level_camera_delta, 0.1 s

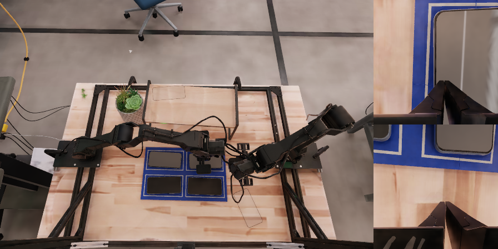R 232 986 255, -26 95 19, -3 -20 98, 0. L 94 1002 308, 25 96 14, 3 14 -99, 0. Camera 1028, 1 91 42, 100 -1 0

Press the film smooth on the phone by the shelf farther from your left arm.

R491500506500501500500 L490486498500500498500
